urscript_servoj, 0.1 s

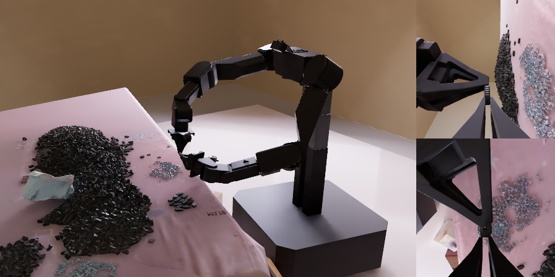R joints -79 4 99 -47 -68 41 65, 550 4 98, 9 0 -100, 100 -1 9, 7. L joints 32 -16 -39 52 -54 23 46, 548 41 85, 41 -90 11, 9 -8 -99, 6. Camera 1043 1681 791, -33 -88 -34, -94 35 0
servoj([-1.3756, 0.0629, 1.7346, -0.8282, -1.1854, 0.7156, 1.1398]) # right
rq_move(238) # right
servoj([0.5650, -0.2728, -0.6888, 0.9150, -0.9484, 0.3942, 0.8106]) # left
rq_move(240) # left

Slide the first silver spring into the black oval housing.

servoj([-1.3765, 0.0653, 1.7365, -0.8340, -1.1838, 0.7197, 1.1352]) # right
rq_move(203) # right
servoj([0.5640, -0.2689, -0.6885, 0.9181, -0.9494, 0.3946, 0.8100]) # left
rq_move(255) # left
